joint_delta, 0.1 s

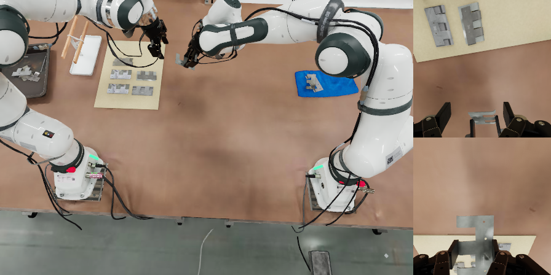R joints 36 38 17 -95 18 153 122, 454 106 137, -1 48 -88, -100 -2 1, 51. L joints -20 4 -13 -130 -13 140 -104, 454 198 198, 1 -22 -98, 99 -14 4, 76. Camera -285 1 1067, 37 0 -93, 4 -100 2

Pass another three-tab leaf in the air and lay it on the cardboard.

R500500500500499500501481 L484540493519484529402499
